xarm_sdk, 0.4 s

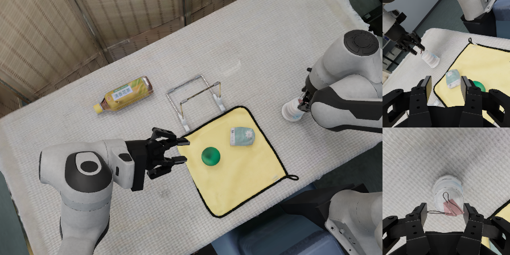R 374 -268 124, 0 0 -100, -72 70 0, 50. L 374 152 231, -22 -86 -47, -64 49 -59, 41. Camera 233 195 1018, 23 -12 -97, -44 -90 0
right.set_servo_cartesian([374.4, -267.5, 124.3, 179.9, 0.0, -134.3])
right.set_gripper_position(499)
left.set_servo_cartesian([374.0, 151.5, 230.9, -128.4, -40.9, -167.1])
left.set_gripper_position(408)

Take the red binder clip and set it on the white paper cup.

right.set_servo_cartesian([373.8, -264.8, 110.2, 179.9, 0.0, -134.5])
right.set_gripper_position(98)
left.set_servo_cartesian([373.9, 151.5, 230.9, -128.5, -40.9, -167.0])
left.set_gripper_position(412)
